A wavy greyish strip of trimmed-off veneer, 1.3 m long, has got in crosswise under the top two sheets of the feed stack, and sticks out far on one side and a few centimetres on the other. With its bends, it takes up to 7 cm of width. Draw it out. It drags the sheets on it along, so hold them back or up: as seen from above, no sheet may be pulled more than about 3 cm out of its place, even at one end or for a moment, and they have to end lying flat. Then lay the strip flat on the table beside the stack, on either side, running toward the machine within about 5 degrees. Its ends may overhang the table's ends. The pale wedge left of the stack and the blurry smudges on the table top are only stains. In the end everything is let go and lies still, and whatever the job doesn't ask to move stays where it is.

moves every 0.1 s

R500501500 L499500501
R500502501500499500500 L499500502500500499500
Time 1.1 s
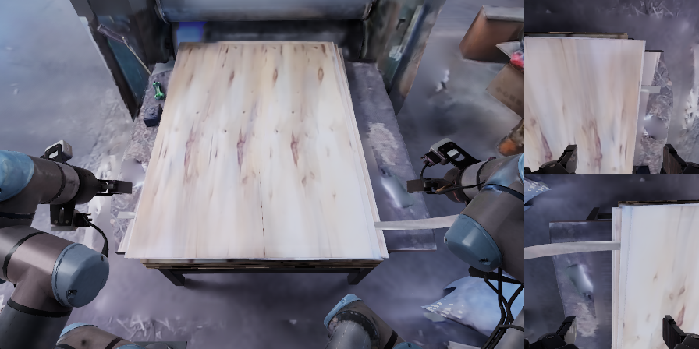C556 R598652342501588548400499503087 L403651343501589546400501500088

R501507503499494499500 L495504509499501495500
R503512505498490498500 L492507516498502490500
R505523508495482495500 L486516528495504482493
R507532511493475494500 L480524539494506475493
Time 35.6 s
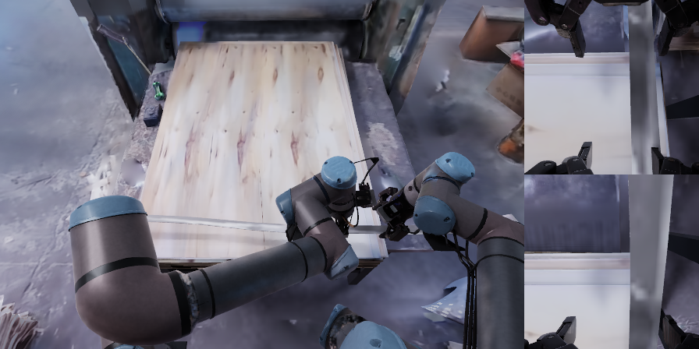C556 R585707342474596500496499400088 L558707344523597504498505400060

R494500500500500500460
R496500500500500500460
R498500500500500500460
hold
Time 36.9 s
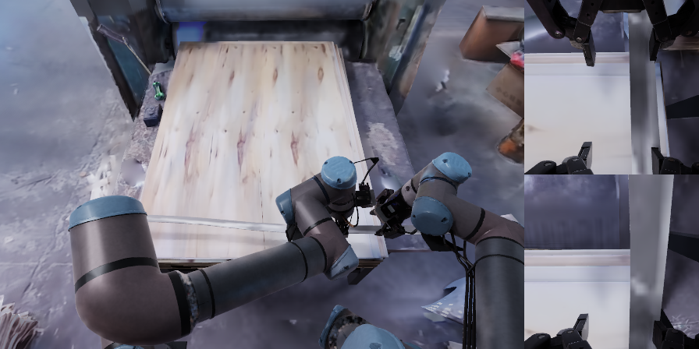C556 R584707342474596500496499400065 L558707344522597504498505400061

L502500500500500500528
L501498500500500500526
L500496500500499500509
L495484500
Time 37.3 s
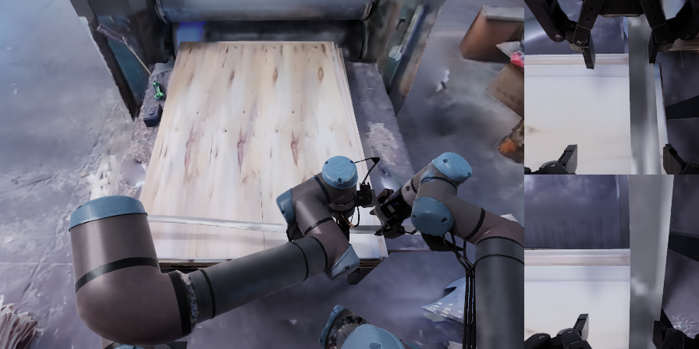C556 R583707342474596500496499400065 L558707344523597504498505400088

L490473499
L478460499
L466451498500500499500
R502500500 L452446497500500497500
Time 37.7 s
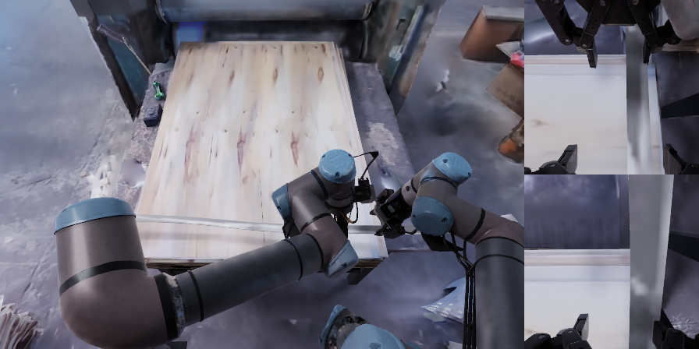C556 R584707342474596500496499400065 L554698343523597504499505400088

R505500501 L442444496500500495500
R512500504500503500490 L435450495500500494500
R518500508500505500490 L431456495500500493500
R528499515501510499490 L429469494500500492500
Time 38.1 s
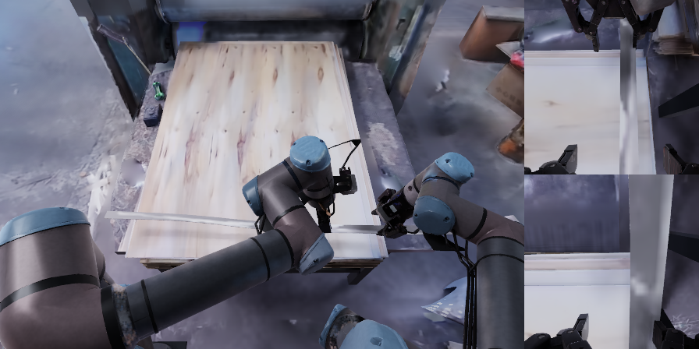C556 R586707342473596500495499400065 L540686342527596504499505400088

R536499522501514499490 L428480494500500492500
R544499531501520499490 L429489494500500492500
R549499539500525500490 L430495494500500492500
R552499546500530500490 L439498495500500492500
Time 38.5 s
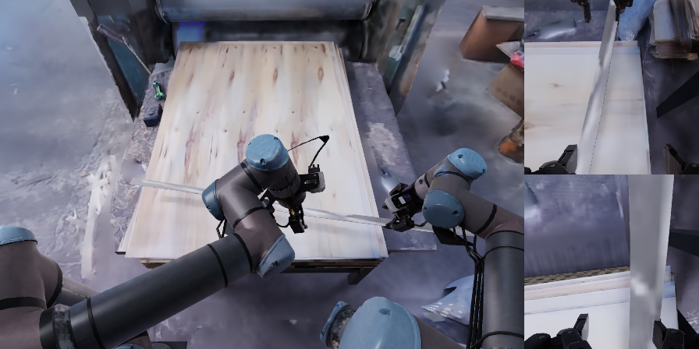C556 R595707349474597505480499402065 L523682340534594504499505400088

R554499551500534500490 L447500496500500493500
R554499554500537500490 L461500497500500495500
R555499556500539500490 L472500498500500496500
R555499557500540500490 L483500499
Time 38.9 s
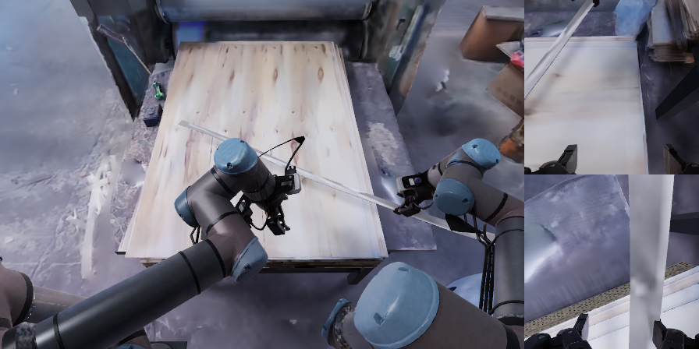C556 R608707362477597511452499412065 L513682339538592504499505400088

R555499557501541500490 L490501499
R552500558501541500490 L494501500
R549500558501541500490 L496501500
R541500558501541500490 L497501500
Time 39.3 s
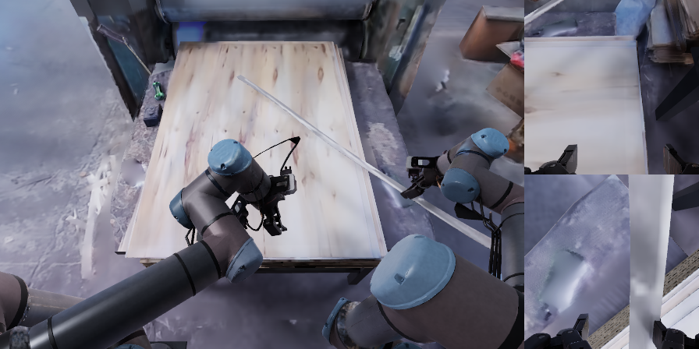C556 R620707375482597519425499434065 L511682339539592504499505400088

R534500558500541500490 L498500500
R523499556500541500490
R516499555500540500490
R510499549500538500490
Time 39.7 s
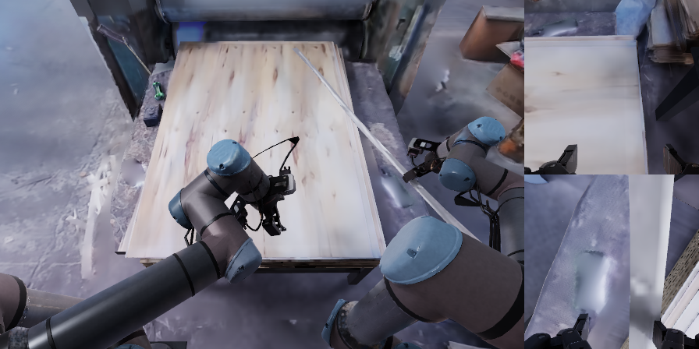C556 R627707388490597523407499463065 L511682339539592504499505400088

R506499544501537500490
R503499535501532500490
R501500528501528500490
R500501520500522500490
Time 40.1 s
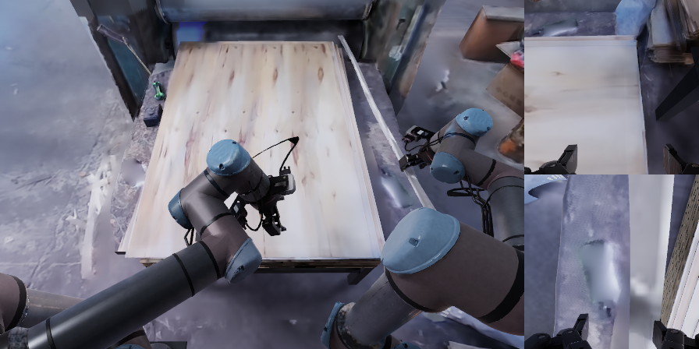C556 R628707397497597525401499490065 L511682339539592504499505400088

R500502514500517500490
R500510509500512500490
R500519505500508500490
R500535503500504500490
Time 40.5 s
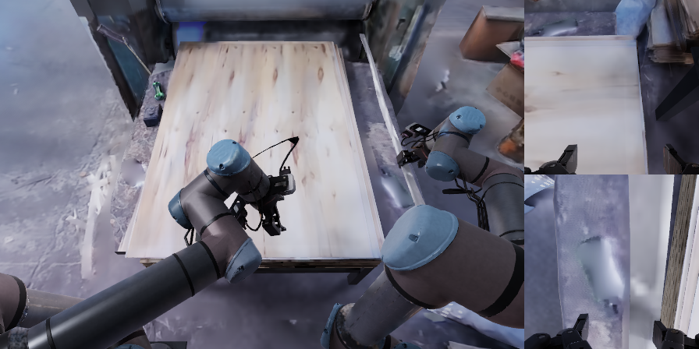C556 R628709400500597526400499501065 L511682339539592504499505400088

R499550501
R499561501
R499568501
R499572500
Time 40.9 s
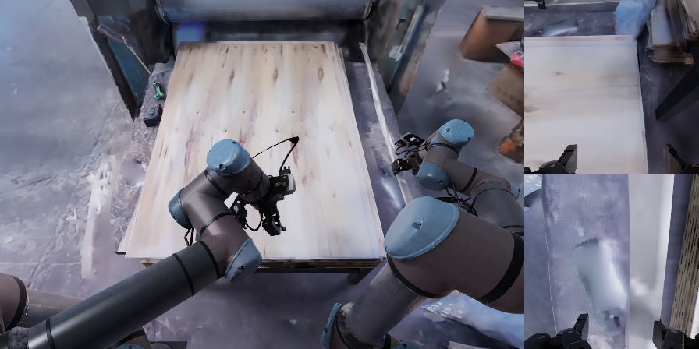C556 R628722400500597526400499502065 L511682339539592504499505400088

R498575500499500500490
R498575500
R498574500
R498564500499500500490
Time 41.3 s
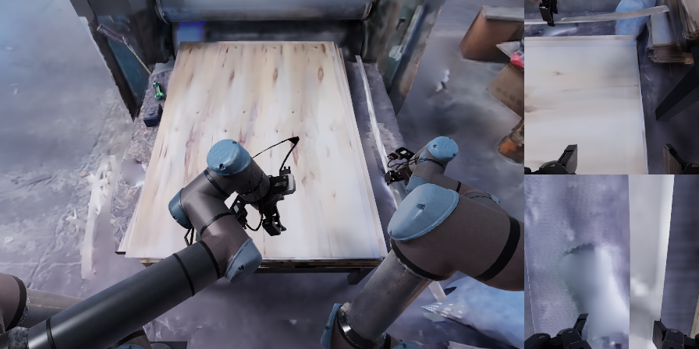C556 R628738400500597525400499502065 L511682339539592504499505400088

R498553500
R499540500
R499529500
R499520500
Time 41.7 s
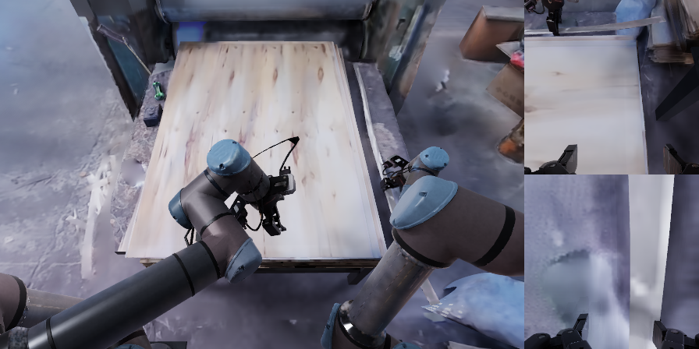C556 R628750400500597524400499502065 L511682339539592504499505400088

R499513500
R499508500
R499505500
R499503500
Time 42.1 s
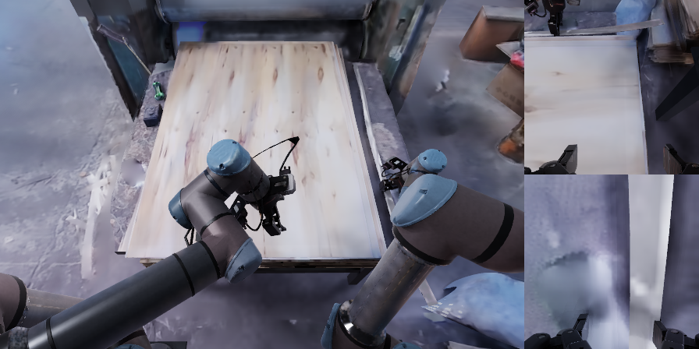C556 R628753400500597525400499502065 L511682339539592504499505400088

R499502500
hold
hold
hold
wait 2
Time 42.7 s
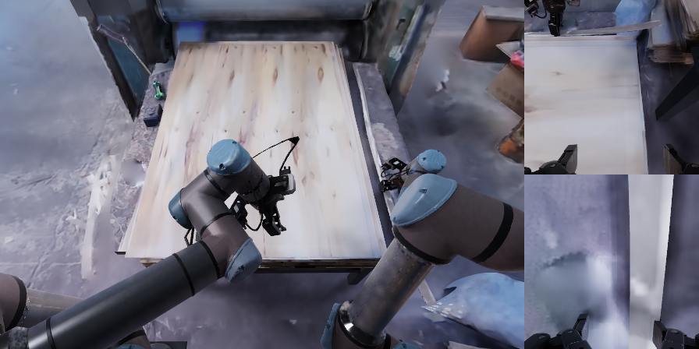C556 R628753400500597524400499502065 L511682339539592504499505400088

R500499499499500500523
R500499498499500500523
R500499498499500500523
R500498500500500500523
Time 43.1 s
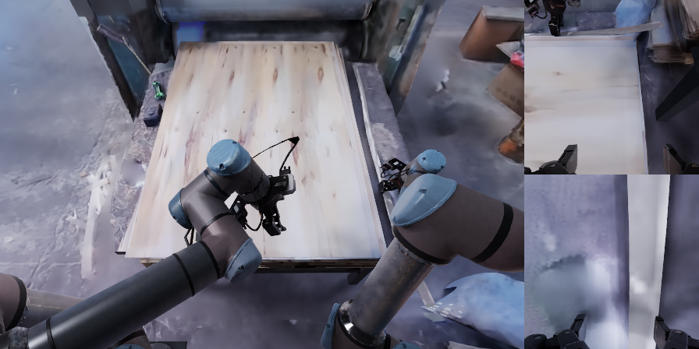C556 R627754399500597523400499502078 L511682339539592504499505400088

R501497501500500499519
R501496501
R501486498
R501475495
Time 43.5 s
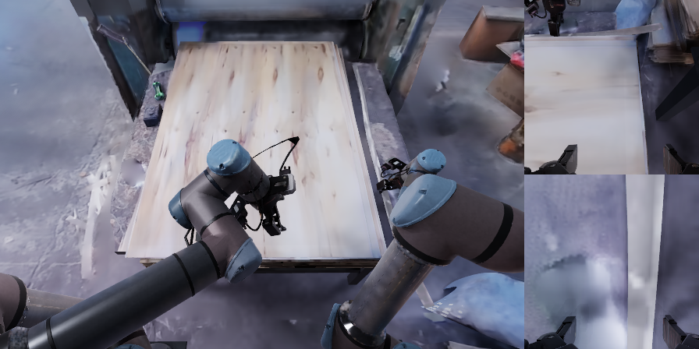C556 R628752399500597523400500502088 L511682339539592504499505400088

R500456490
R500441485
R501429481
R500421479
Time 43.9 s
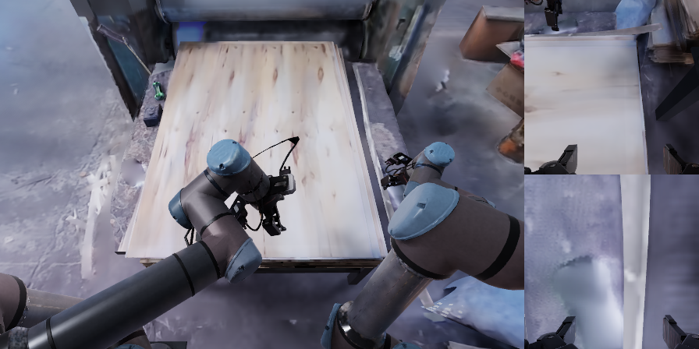C556 R628740396501597523400500502088 L511682339539592504499505400088

R500420479
R500422480
R500437484
R500453487
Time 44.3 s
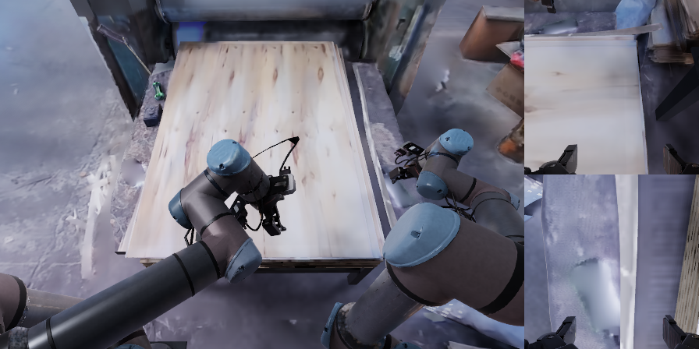C556 R628723392501597523400500502088 L511682339539592504499505400088

R500470492
R501483495
R501492498
R501496499
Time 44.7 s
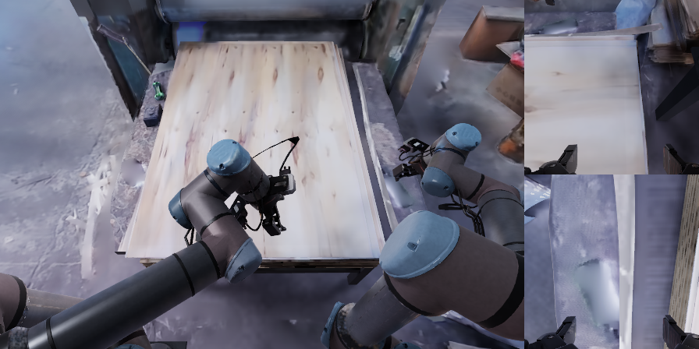C556 R627716390501597523400500502088 L511682339539592504499505400088

hold
hold
hold
hold
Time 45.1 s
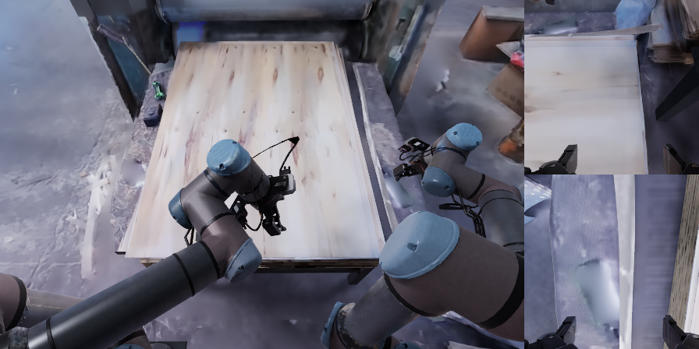C556 R628715390500597523400500502088 L511682339539592504499505400088

hold
hold
hold
hold
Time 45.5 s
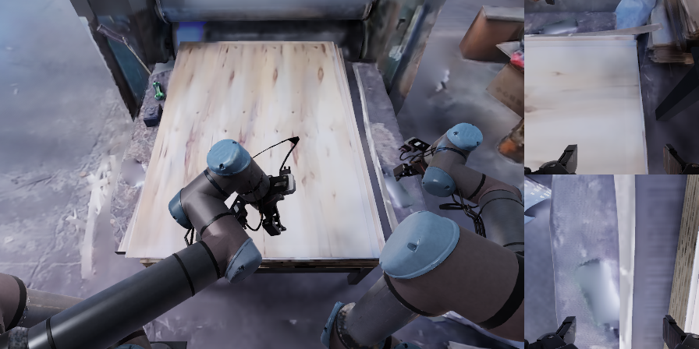C556 R628715390500597523400500502088 L511682339539592504499505400088

hold
hold
hold
hold
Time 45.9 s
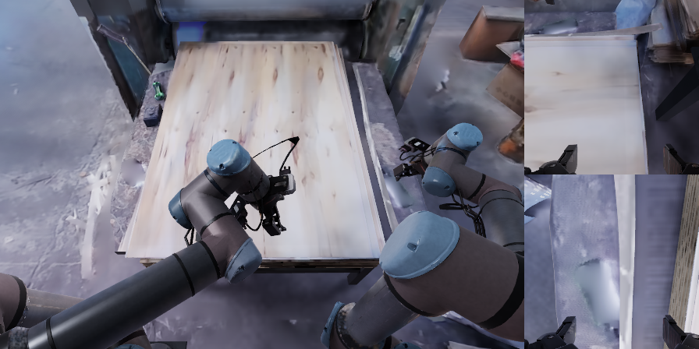C556 R628715390500597524400500502088 L511682339539592504499505400088

done
